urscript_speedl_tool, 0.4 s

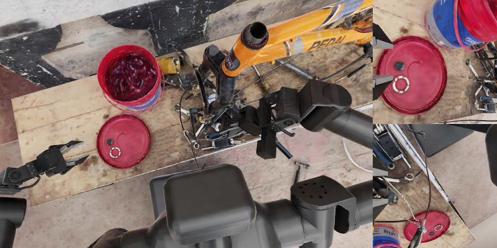R 129 790 110, -63 75 -20, -76 -54 35, 32. L -352 846 53, 59 69 41, 42 17 -89, 37. Camera 969, 0 99 17, 100 0 0

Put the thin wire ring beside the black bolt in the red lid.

speedl(in_tool([0.098, 0.028, -0.009, -0.16, 0.22, -0.07]), a=5) # right
rq_move(255) # right
speedl(in_tool([0.000, 0.000, 0.000, 0.00, 0.00, 0.00]), a=5) # left
rq_move(163) # left
